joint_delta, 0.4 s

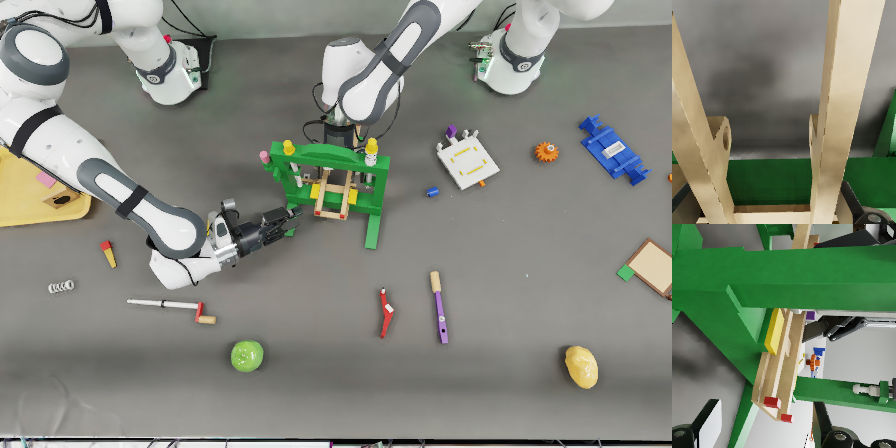R joints -22 64 49 -97 31 120 145, 484 -96 106, -48 84 -26, -13 23 96, 60. L joints -46 27 -13 -120 68 150 73, 371 2 80, 50 -8 -86, 16 99 0, 85. Camera 827 39 1061, -32 -4 -95, 0 100 -4

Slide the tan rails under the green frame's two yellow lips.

R500500500500500500500501 L509509500509497504517501
